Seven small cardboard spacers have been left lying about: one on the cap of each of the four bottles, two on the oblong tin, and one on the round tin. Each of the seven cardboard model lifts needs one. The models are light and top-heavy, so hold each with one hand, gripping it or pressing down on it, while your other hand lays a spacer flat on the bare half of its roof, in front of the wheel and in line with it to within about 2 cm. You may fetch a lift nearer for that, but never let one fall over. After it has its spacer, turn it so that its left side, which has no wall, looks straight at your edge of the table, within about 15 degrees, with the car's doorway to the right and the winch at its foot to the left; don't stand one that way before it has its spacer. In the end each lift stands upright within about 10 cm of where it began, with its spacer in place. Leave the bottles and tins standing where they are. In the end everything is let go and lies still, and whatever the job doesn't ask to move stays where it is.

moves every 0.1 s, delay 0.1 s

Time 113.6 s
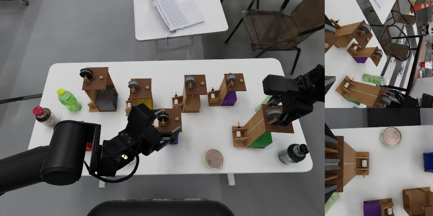C565 R587659319480598500500500600062e625581241 L504643308563547561570500428068e388622251

R504510498
R502506500500500500524
R502501501500500500524
R502500502500500500521
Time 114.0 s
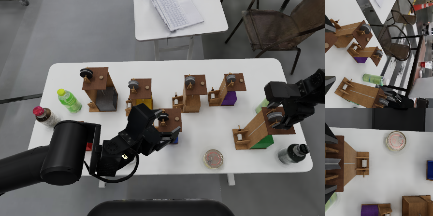C565 R588661318479598499498500600079e626583240 L504643308563547561570500428068e388622251

R501500502500500500506
hold
hold
hold
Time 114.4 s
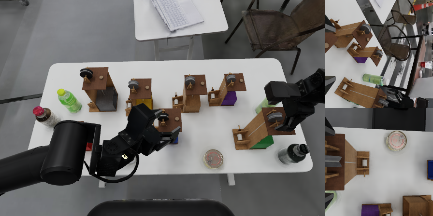C565 R589662318479598499498500600084e625583240 L504643308563547561570500428068e388622251

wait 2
R500491500
R500481500
R500476502
R501479502
R500483501
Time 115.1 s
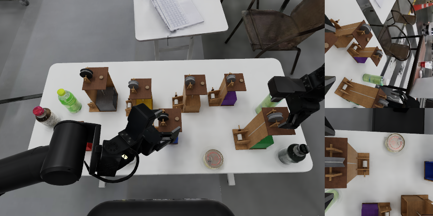C565 R589654318479598498497501600084e626582239 L504643308563547561570500428068e388622251

R501486501
R501489501
R501491501
R500491500
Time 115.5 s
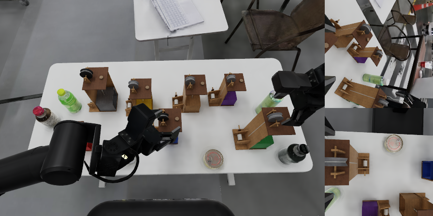C565 R588650318479598498497501600084e626581238 L504643308563547561570500428068e388622251

R501491500
R501491500
R501493501
R501496501
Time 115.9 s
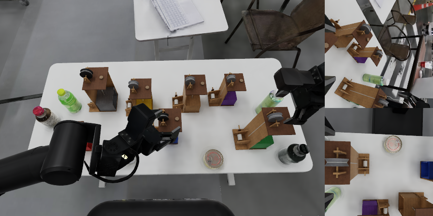C565 R588647318479598499497501600084e626581238 L504643308563547561570500428068e388622251

R501498500
hold
hold
hold
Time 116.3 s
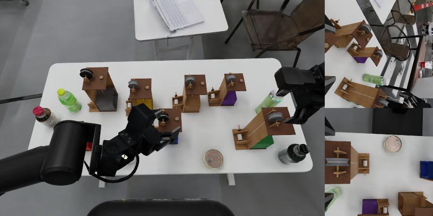C565 R588647318479598499497501600084e626581238 L504643308563547561570500428068e388622251

hold
hold
hold
hold
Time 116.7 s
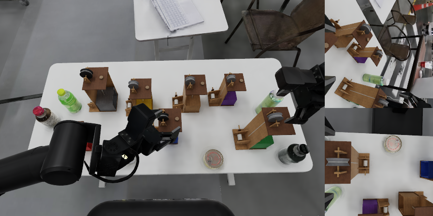C565 R589647318479598499498501600084e626581238 L504643308563547561570500428068e388622251

hold
hold
hold
hold
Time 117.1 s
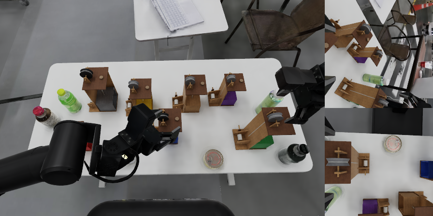C565 R589647318479598499498501600084e626581238 L504643308563547561570500428068e388622251

done
